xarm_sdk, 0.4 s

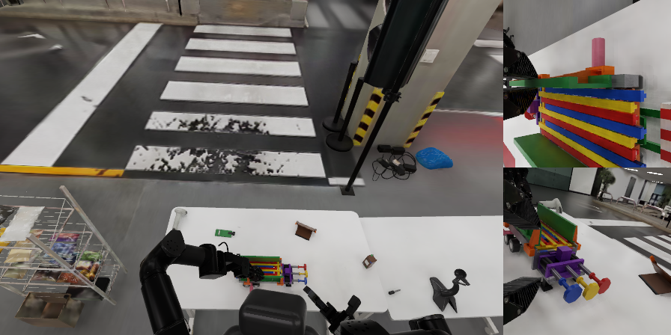R 306 -239 134, 78 49 -39, -15 -46 -87, 59. L 382 -19 134, -2 -71 -70, 100 -3 0, 9. Camera -95 78 1398, 69 -4 -72, -2 -100 3
right.set_servo_cartesian([305.6, -239.4, 133.6, -114.1, -16.8, -50.3])
right.set_gripper_position(496)
left.set_servo_cartesian([381.6, -19.2, 134.1, 179.9, 45.5, 88.0])
left.set_gripper_position(77)

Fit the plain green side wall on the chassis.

right.set_servo_cartesian([305.5, -239.4, 133.6, -114.2, -16.8, -50.3])
right.set_gripper_position(494)
left.set_servo_cartesian([381.6, -18.5, 128.3, 180.0, 45.5, 88.1])
left.set_gripper_position(0)
